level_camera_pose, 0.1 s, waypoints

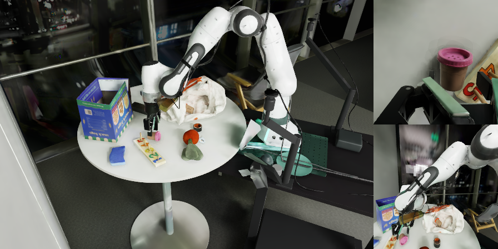R -175 827 1108, -4 99 -15, -33 -16 -93, 63. Camera 873, 0 58 82, 100 1 0
R456707527496599485467484407063

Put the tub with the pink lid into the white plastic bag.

R456711526495599487469486406063
